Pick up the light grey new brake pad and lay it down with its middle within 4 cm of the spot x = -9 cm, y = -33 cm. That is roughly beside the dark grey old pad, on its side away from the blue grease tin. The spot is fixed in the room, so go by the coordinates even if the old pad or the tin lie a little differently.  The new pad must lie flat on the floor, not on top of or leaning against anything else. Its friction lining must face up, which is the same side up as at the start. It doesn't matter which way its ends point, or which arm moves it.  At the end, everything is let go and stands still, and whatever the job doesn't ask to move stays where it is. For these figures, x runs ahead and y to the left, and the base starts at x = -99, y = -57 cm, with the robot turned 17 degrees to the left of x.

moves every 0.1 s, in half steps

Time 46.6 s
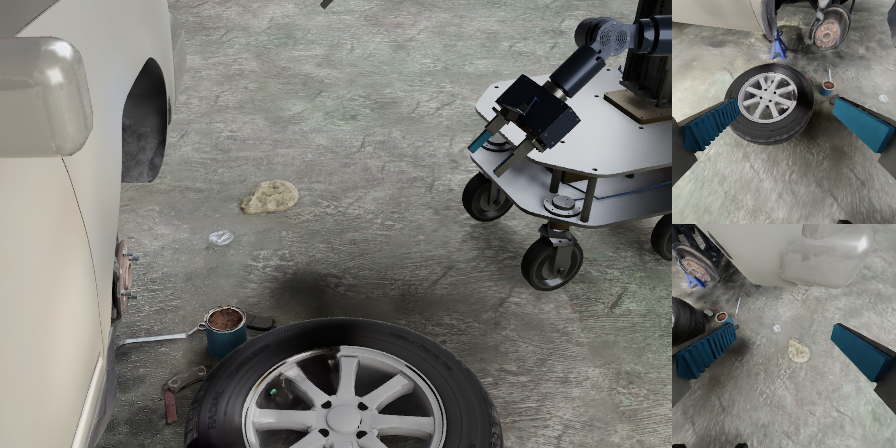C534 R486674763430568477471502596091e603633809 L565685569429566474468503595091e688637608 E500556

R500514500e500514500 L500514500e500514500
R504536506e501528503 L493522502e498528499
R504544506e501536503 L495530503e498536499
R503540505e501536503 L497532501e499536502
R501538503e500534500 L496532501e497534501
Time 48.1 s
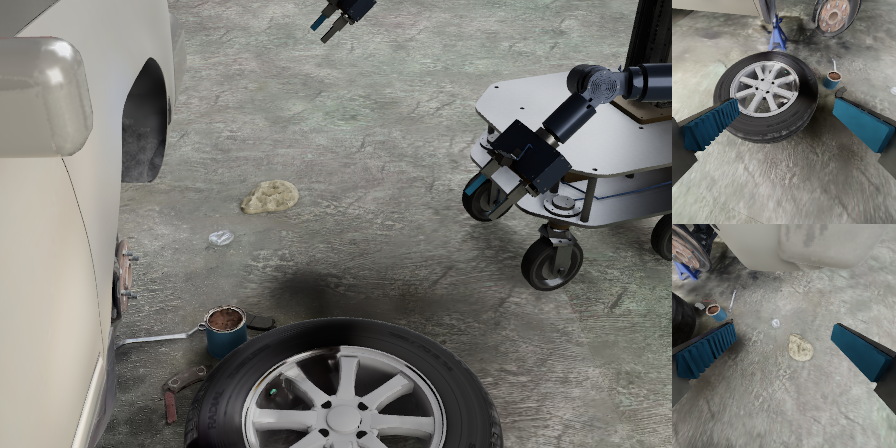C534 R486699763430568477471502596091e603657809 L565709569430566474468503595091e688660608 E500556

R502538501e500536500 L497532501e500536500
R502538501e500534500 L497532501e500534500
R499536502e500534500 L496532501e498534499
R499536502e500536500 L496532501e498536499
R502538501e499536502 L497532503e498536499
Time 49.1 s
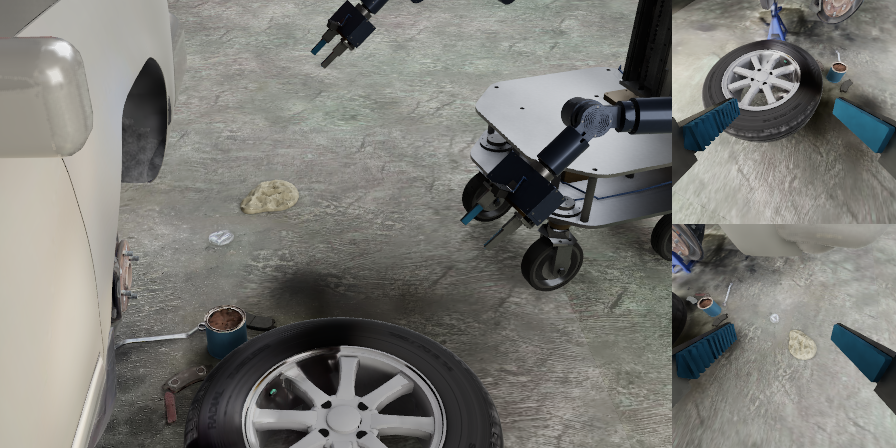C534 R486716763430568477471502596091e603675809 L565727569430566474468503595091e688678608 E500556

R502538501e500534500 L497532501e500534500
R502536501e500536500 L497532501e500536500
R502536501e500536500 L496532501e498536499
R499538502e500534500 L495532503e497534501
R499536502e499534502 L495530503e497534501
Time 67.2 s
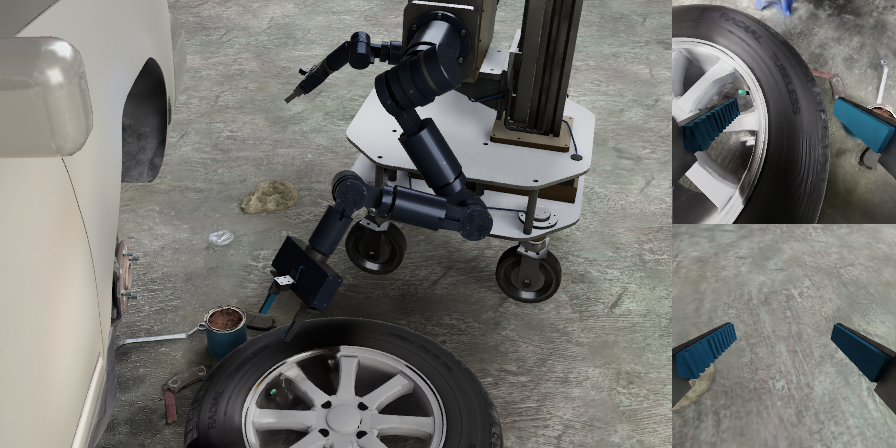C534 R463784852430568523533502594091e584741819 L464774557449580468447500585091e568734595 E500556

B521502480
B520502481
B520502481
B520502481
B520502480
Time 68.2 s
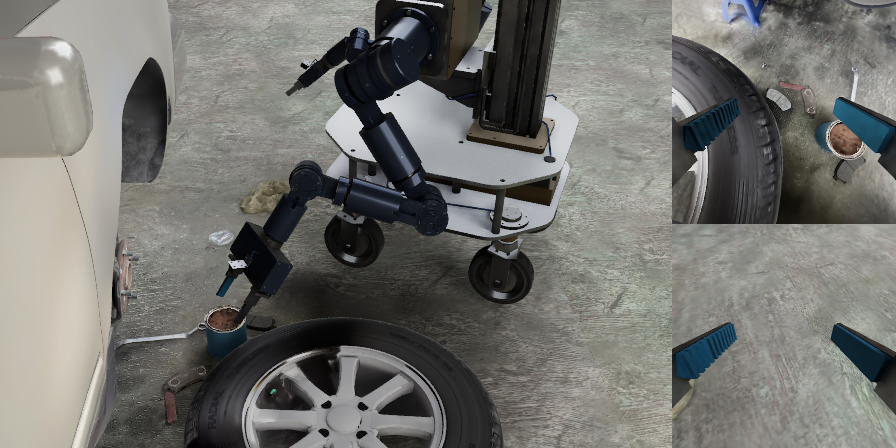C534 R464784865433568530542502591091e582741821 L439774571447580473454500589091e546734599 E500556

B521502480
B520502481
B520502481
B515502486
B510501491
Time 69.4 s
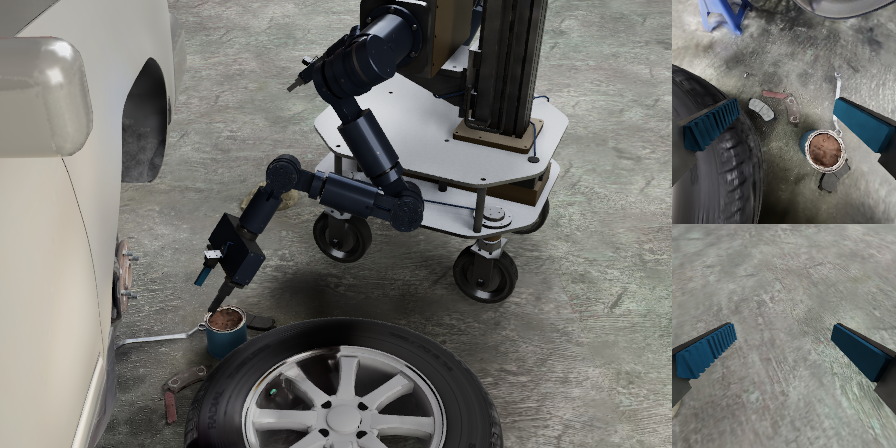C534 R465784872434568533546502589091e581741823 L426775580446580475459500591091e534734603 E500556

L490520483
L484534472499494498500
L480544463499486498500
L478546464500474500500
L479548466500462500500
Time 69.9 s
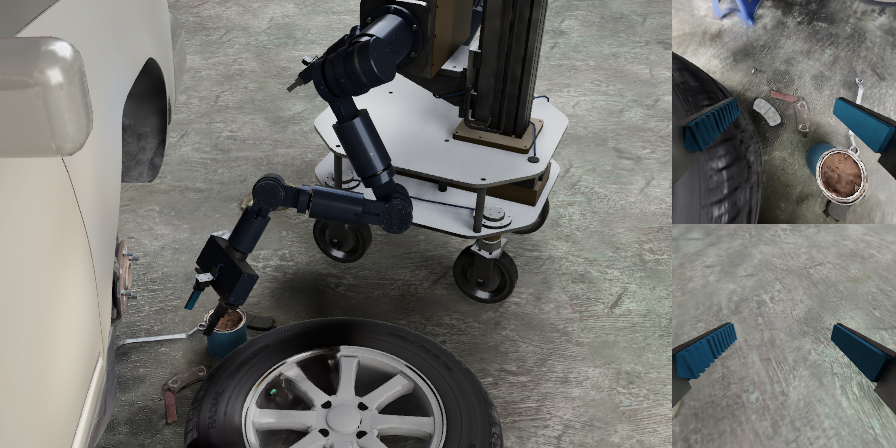C534 R465784872434568533546502589091e581741823 L422785571451581467445501583091e528737606 E500556

L483546473500460500500
L484542476500460500500
L488544479502458499500
L487542482502458499500
L488542484500460500500
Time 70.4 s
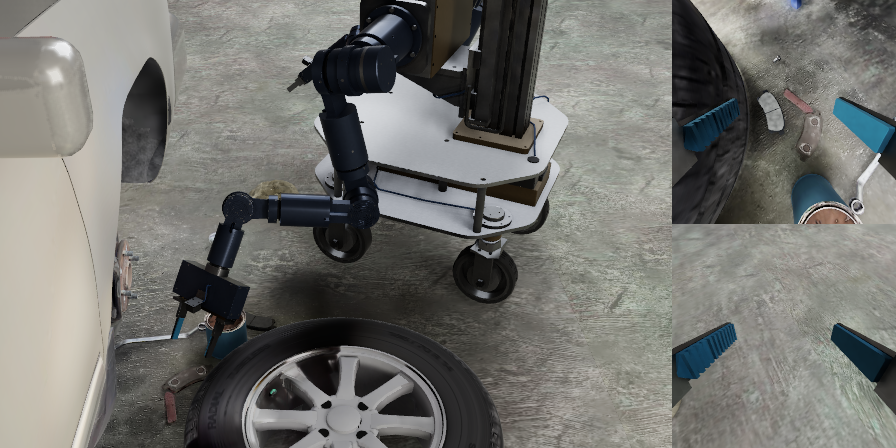C534 R465784872434568533546502589091e581741823 L419798564468581451416500555091e511743619 E500556

L491544486500460500500
L492546488500460500500
L490546489500460500500
L494544492502464499500
L495540494502468499500
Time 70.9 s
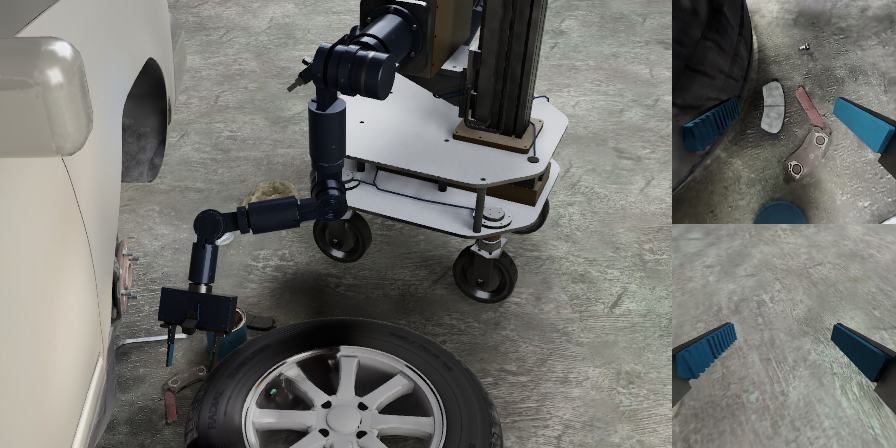C534 R465784872434568533546502589091e581741823 L418811561489582444402500520091e494742626 E500556

L496538495500474500500
L496534497500478500500
L497528499500484500500
L496522497500490500500
L499512498
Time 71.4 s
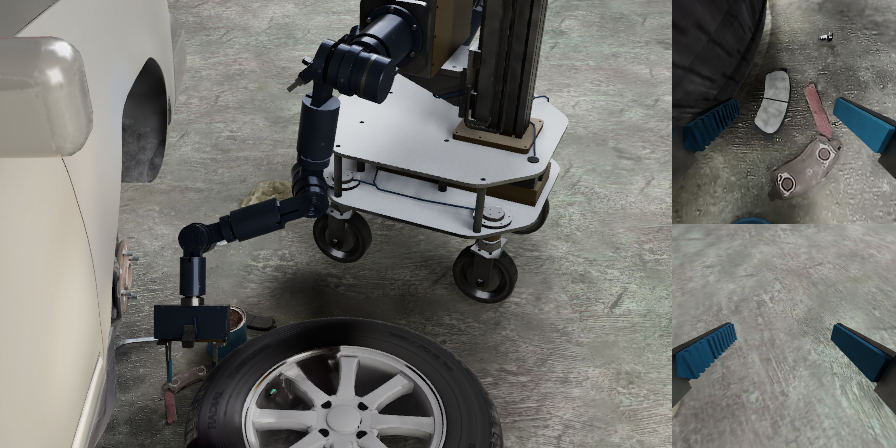C534 R465784872434568533546502589091e581741823 L418819561499582443400501503091e484740625 E500556

hold
hold
hold
L499508494
L501516488
L501524484
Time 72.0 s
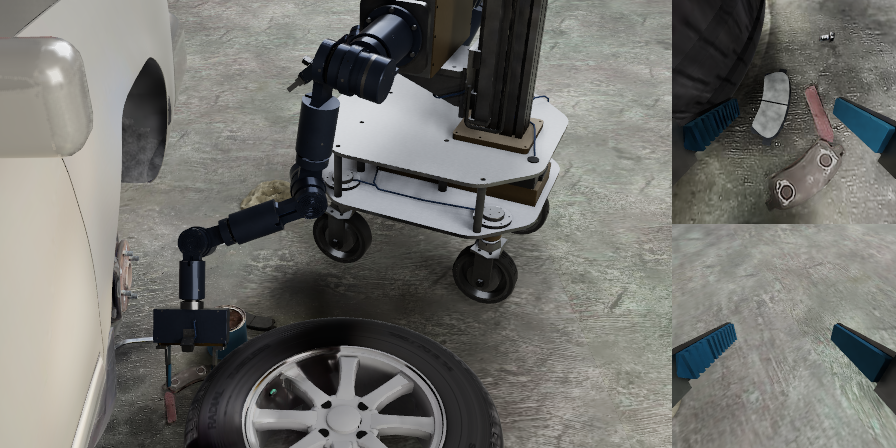C534 R465784872434568533546502589091e581741823 L418821559499582442400500503091e483740624 E500556

L502532481
L502532481
L501530484
L501526488
L499524494
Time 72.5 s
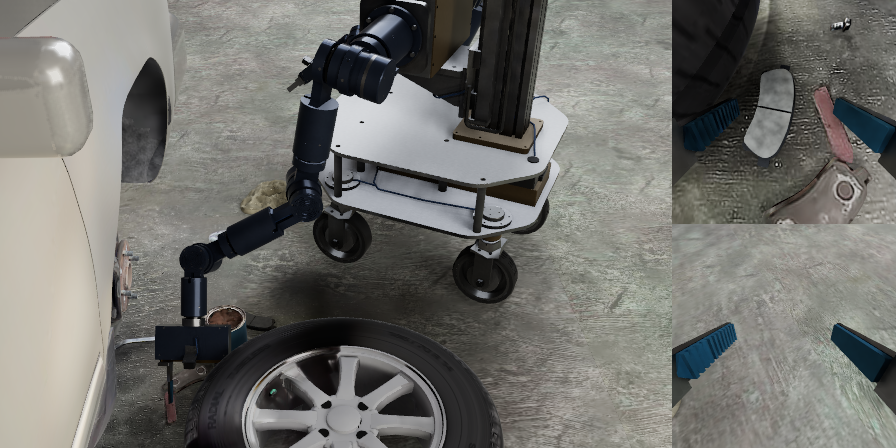C534 R465784872434568533546502589091e581741823 L419828555499582442400501503091e481739620 E500556

L499520494
L499516494
L499510498
L499506498
L499504498498500501460
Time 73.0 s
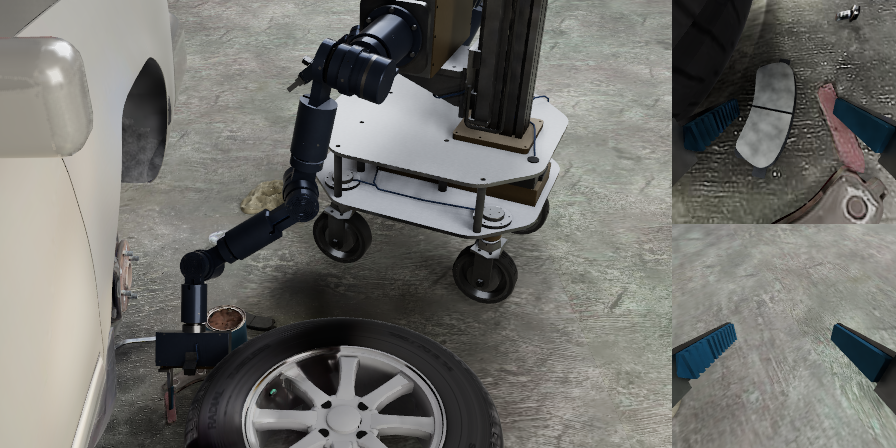C534 R465784872434568533546502589091e581741823 L419832554499582442400500503082e479738618 E500556

L500502500498500501460
L500500500500500500460
L500500500500500500460
L500502500500500500460
L500502500500500500460
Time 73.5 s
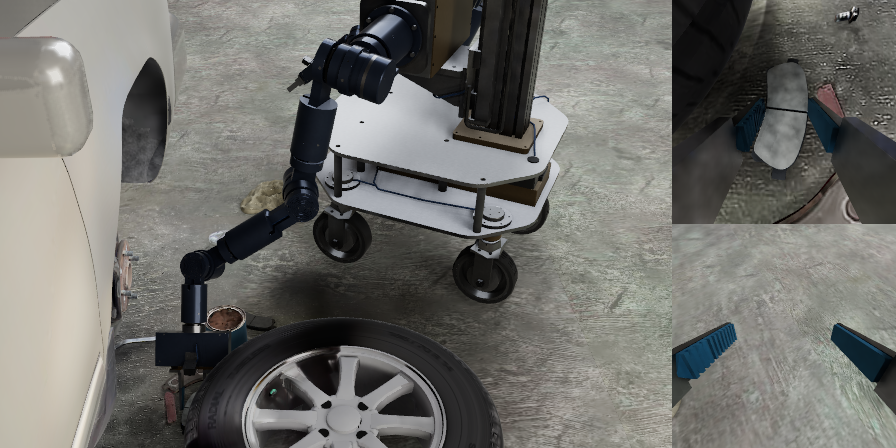C534 R465784872434568533546502589091e581741823 L419832554499581442400500503041e479738618 E500556

L500500500500500500460
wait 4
L499484503
L497468504
L501450511501502502490
L503436516501508502490
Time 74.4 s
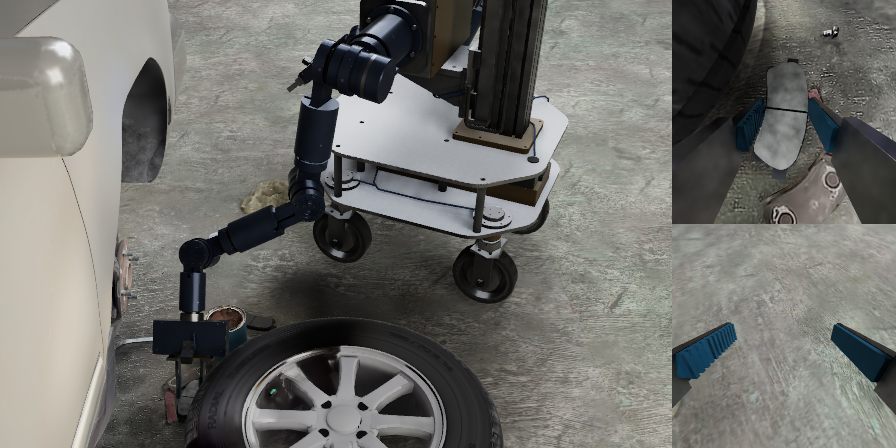C534 R465784872434568533546502589091e581741823 L417823556496582442400499506041e484740621 E500556

L507440523500524500490
L509448529500538500490
L511458532500542500490
L512464534500542500490
L515472535500542500490
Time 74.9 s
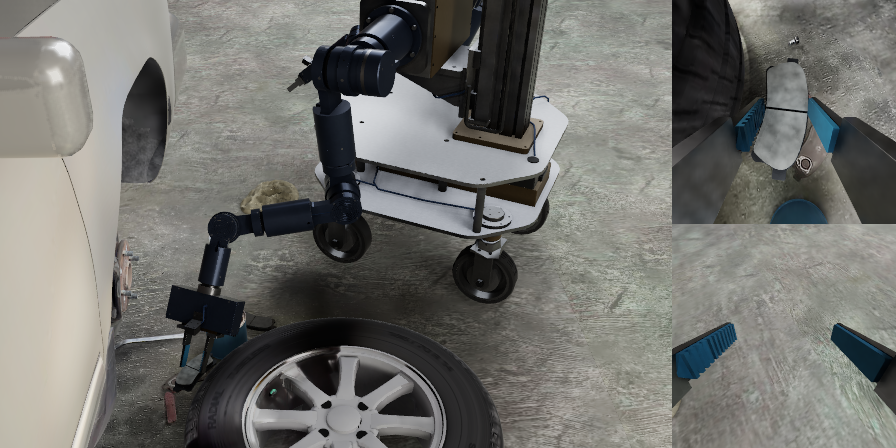C534 R466784872434568533546502589091e581741823 L419810564476582447409500541042e505743623 E500556

L512474534500544500490
L512476534500544500490
L514480533500544500490
L515484535500544500490
L515486535502544499490
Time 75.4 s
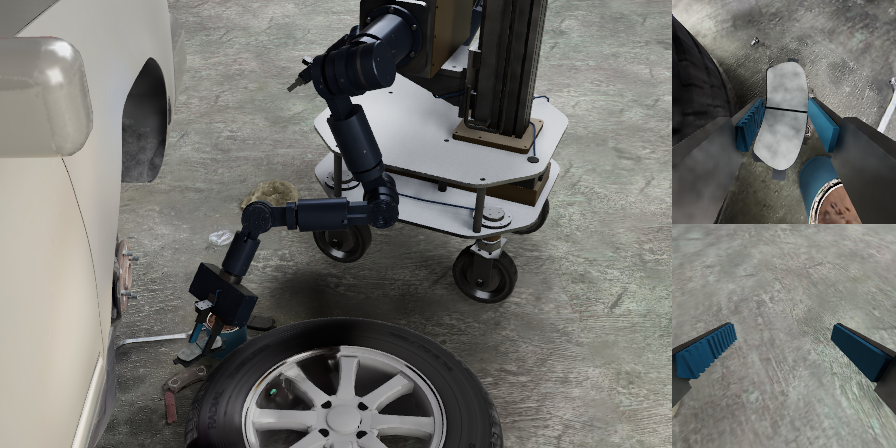C534 R466784872434568533546502589091e581741823 L422804574456582463435500576042e524740615 E500556

L513486536502542499490
L513486536500544500490
L513488536500544500490
L515490535499544498490
L514492538500544500490
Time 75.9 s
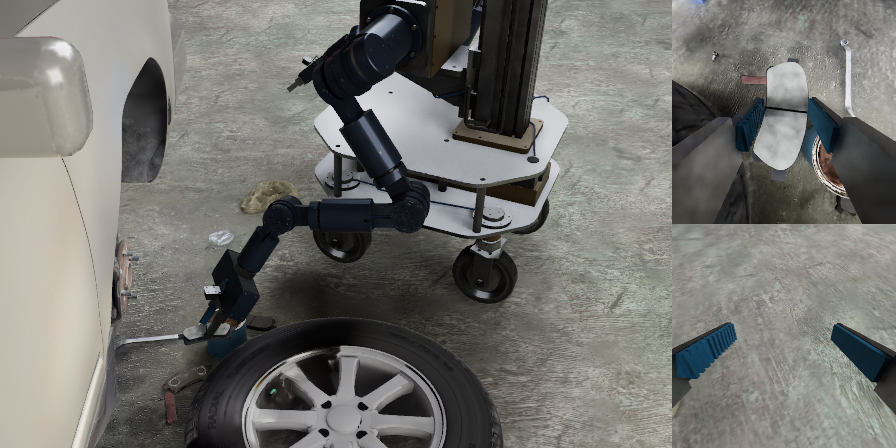C534 R466784872434568533546502589091e581741823 L424800585445582485473500596042e536731597 E500556

L514492538500544500490
L515494540498544501490
L515496540500544500490
L514496542500544500490
L515496544500544500490
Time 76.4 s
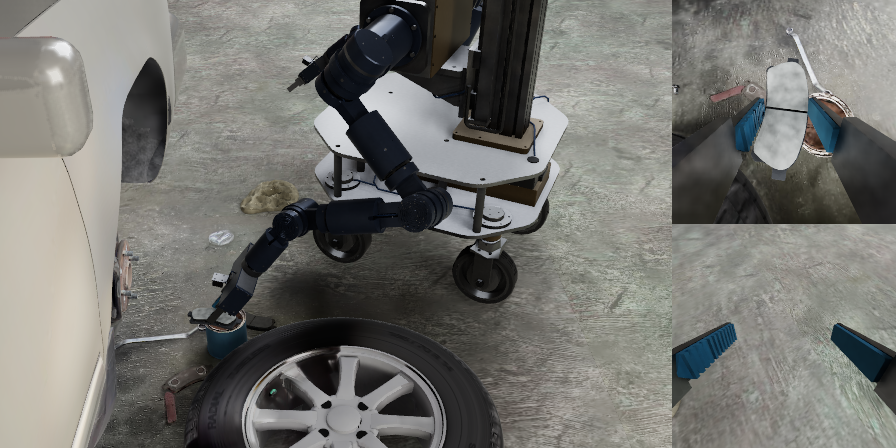C534 R466784872434568533546502589091e581741823 L427799597443582509515500599042e538717577 E500556

L518498547499544498490
L519500549499546498490
L520502555500546500490
L520502559500544500490
L527510580500526500490
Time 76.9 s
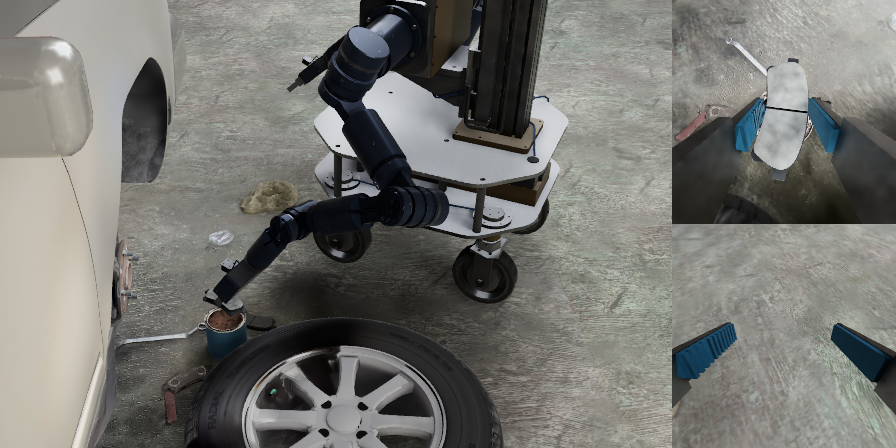C534 R466784872434568533546502589091e581741823 L433799613452582530553500585042e528705563 E500556

L535516601500512500490
L532524607
L530530603
L529540601
L529550597
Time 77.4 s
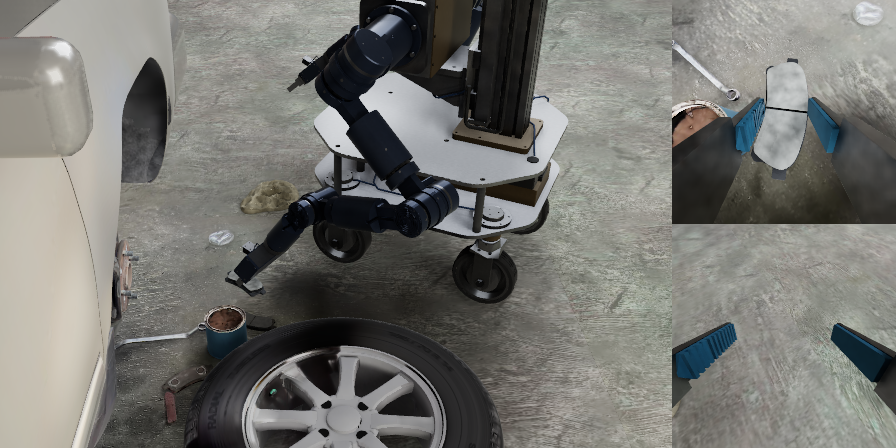C534 R466784872434568533546502589091e581741823 L442808640453582532557500582041e538723582 E500556

L525556579
L520560564
L512558543
L507552528
L502540514
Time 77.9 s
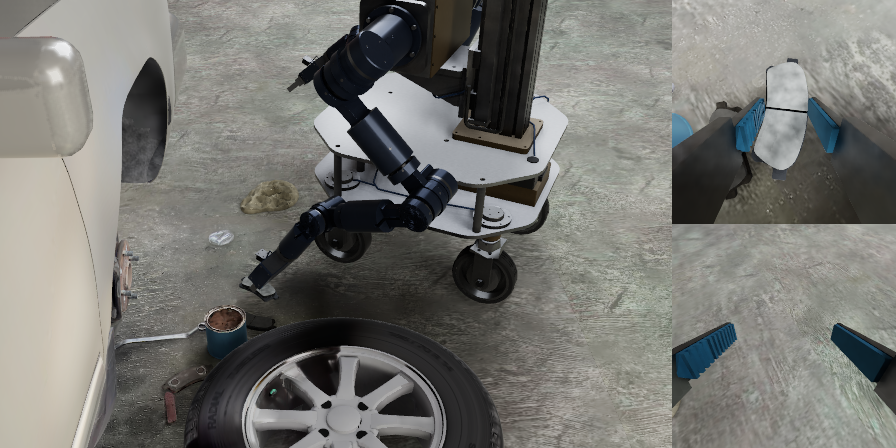C534 R466784872434568533546502589091e581741823 L447824653454583532557499582041e541731599 E500556

L499530507
L498516501
hold
hold
hold
L497508504
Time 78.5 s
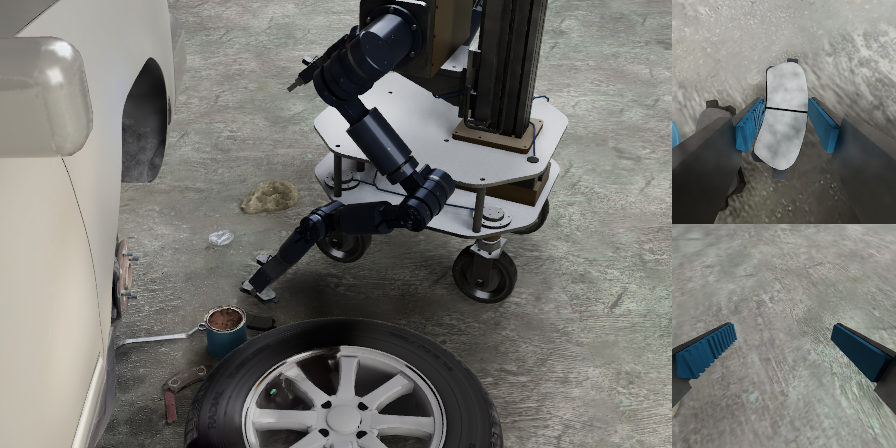C534 R466784872434568533546502589091e581741823 L447827654454582532557499582041e540732601 E500556

L497518508
L496518506
L497516504
L498512501
L498508501
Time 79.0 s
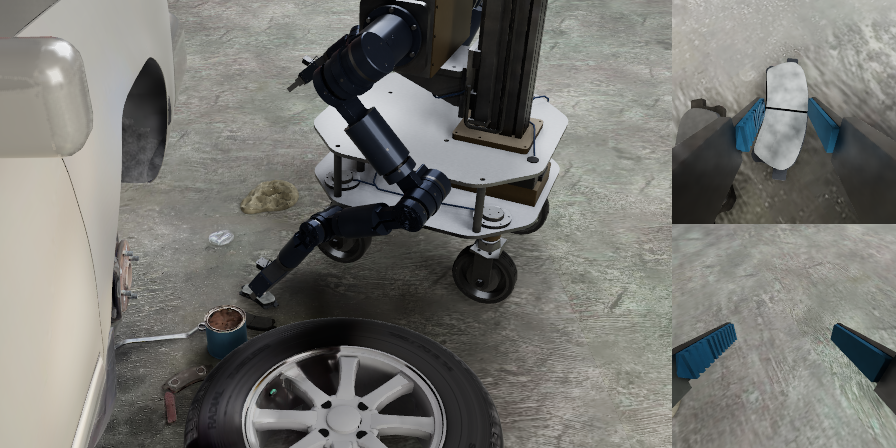C534 R466784872434568533546502589091e581741823 L447831655454583532557499582041e539734603 E500556

L498504501500500500516
L500502500500500500516
L500500500500500500511
hold
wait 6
L500486500
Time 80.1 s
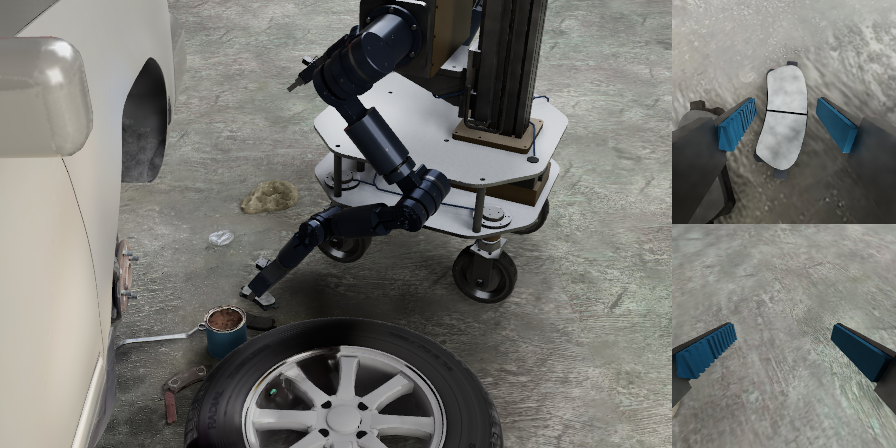C534 R466784872434568533546502589091e581741823 L446830655453582533556499583058e539733603 E500556

L500470500
L505448496498500501534
L506430495498500501534
L514420493500498500516
L517414490
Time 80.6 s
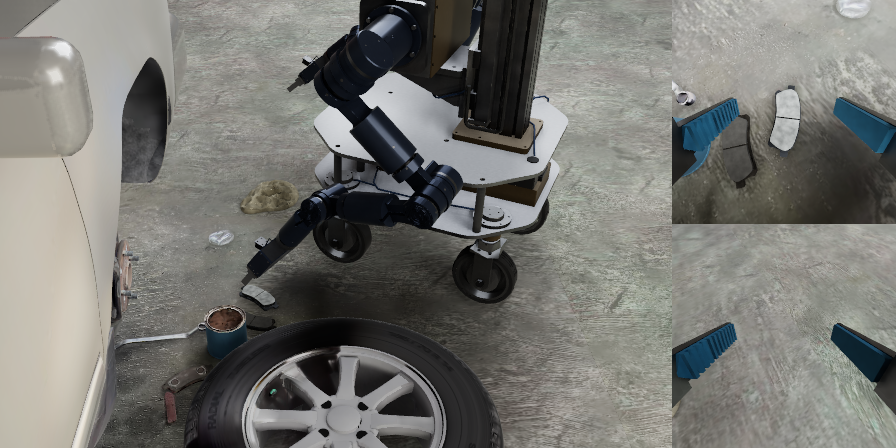C534 R466784872434568533546502589091e581741823 L447812654452582532556500583092e545729599 E500556

L519426489
L519438489
L515456490
L510468493
L506484495e499494485
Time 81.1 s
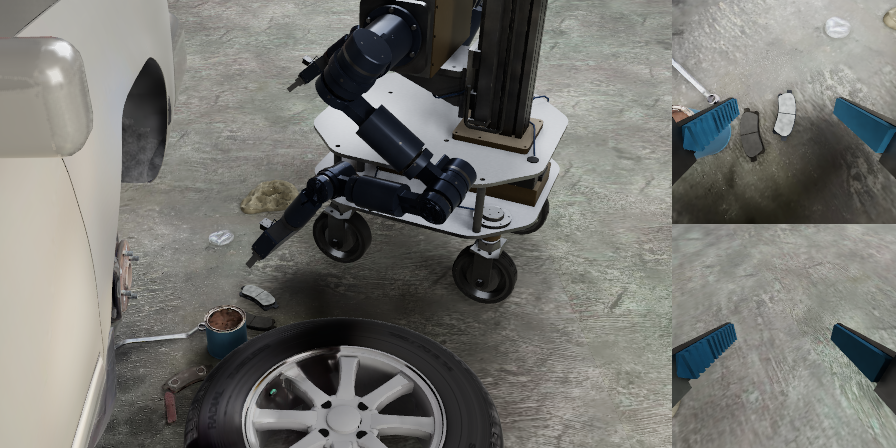C534 R466784872434568533546502589091e581741823 L451799652452582532556500583092e550724596 E500556

Le495498489
hold
hold
hold
hold
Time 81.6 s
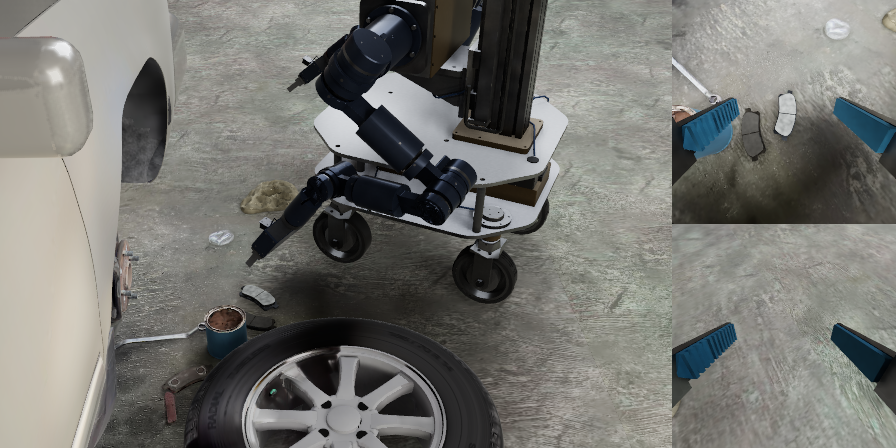C534 R466784872434568533546502589091e581741823 L451798651452582532556500583092e550724594 E500556

hold
hold
hold
hold
hold
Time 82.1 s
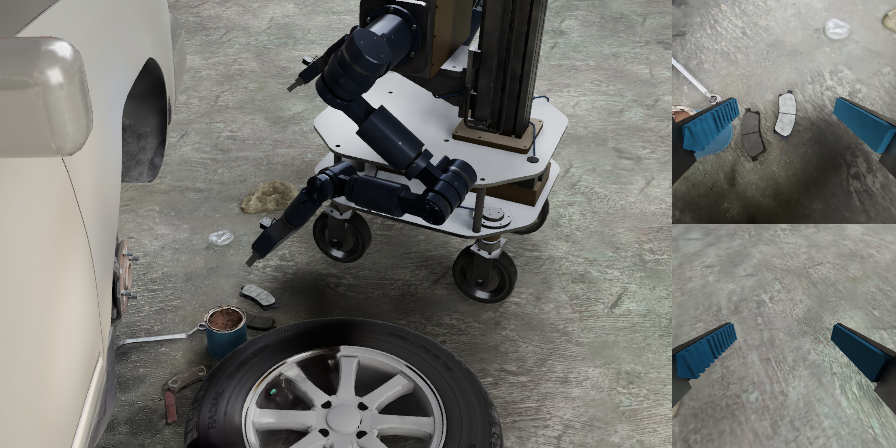C534 R466784872434568533546502589091e581741823 L451798651452582532556500583092e550724594 E500556

hold
hold
hold
hold
hold
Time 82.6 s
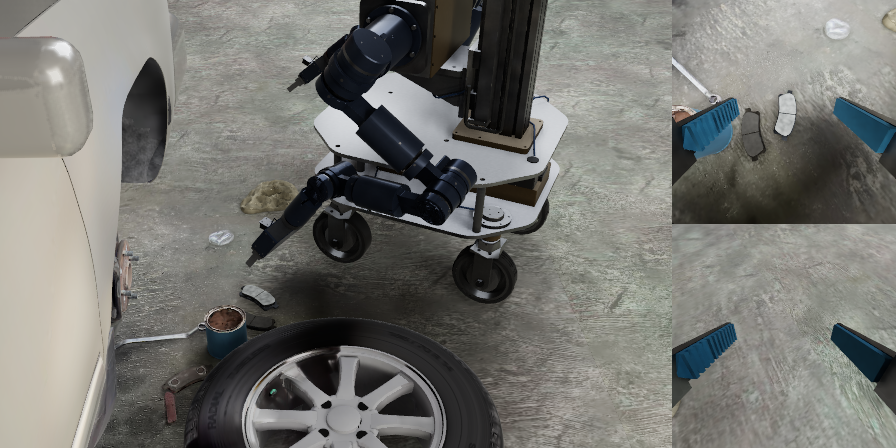C534 R466784872434568533546502589091e581741823 L451798651452582532556500583092e550724594 E500556

done
